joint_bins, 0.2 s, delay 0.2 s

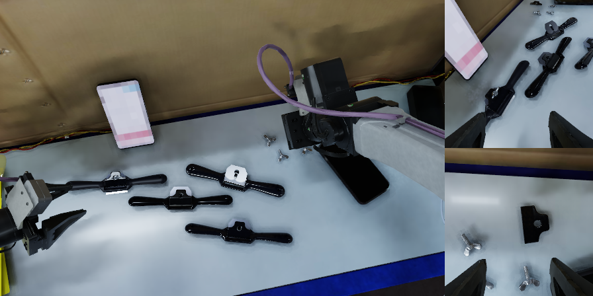R joints 8 108 65 -20 3 3, 430 -175 65, 46 2 -89, 7 -100 1, 49. L joints 33 118 73 -64 63 110, 344 272 110, 35 -83 -44, -92 -40 1, 49. Camera 112 50 739, 41 -8 -91, -19 -98 0

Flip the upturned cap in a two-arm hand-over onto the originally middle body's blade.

125 130 130 129 126 125 137 128 128 128 128 128 128 141
